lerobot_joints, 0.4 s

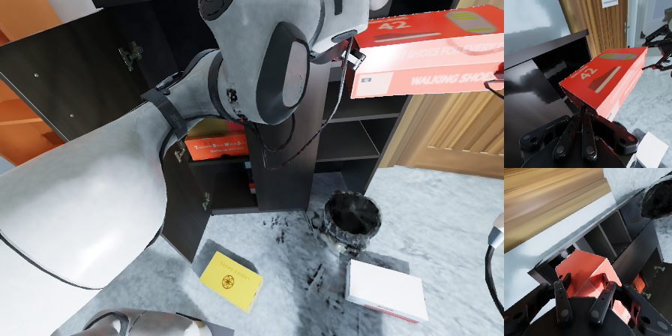R joints -25 -26 3 -113 59 124 62, 569 -361 1018, 80 41 -42, -58 42 -70, 70. L joints 7 -19 -34 -104 -21 150 30, 559 -66 1035, 75 -48 -46, -63 -72 -27, 0. Camera 48 2 1218, 64 25 -73, 24 -96 -12
{"right_j1.pos": -24.7, "right_j2.pos": -26.0, "right_j3.pos": 3.1, "right_j4.pos": -112.6, "right_j5.pos": 58.5, "right_j6.pos": 124.5, "right_j7.pos": 62.3, "right_grip.pos": 78, "left_j1.pos": 7.0, "left_j2.pos": -18.6, "left_j3.pos": -34.3, "left_j4.pos": -104.2, "left_j5.pos": -21.2, "left_j6.pos": 150.1, "left_j7.pos": 30.2, "left_grip.pos": 0}

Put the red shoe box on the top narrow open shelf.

{"right_j1.pos": -23.4, "right_j2.pos": -20.5, "right_j3.pos": 5.4, "right_j4.pos": -105.6, "right_j5.pos": 57.4, "right_j6.pos": 122.8, "right_j7.pos": 64.6, "right_grip.pos": 78, "left_j1.pos": 6.8, "left_j2.pos": -10.7, "left_j3.pos": -37.0, "left_j4.pos": -96.9, "left_j5.pos": -19.7, "left_j6.pos": 151.7, "left_j7.pos": 28.9, "left_grip.pos": 0}
